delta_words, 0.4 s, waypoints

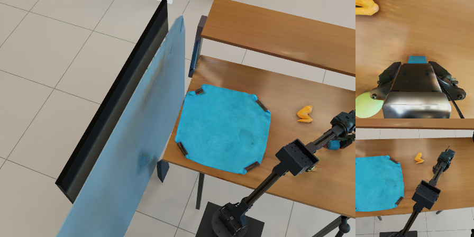R 492 1081 532, -3 100 -1, 100 3 -9, 47. Camera 1107, -1 87 50, 100 1 0

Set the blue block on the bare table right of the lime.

R right 2 up 56 away 2 tipaway 1 tipright 2 open 1
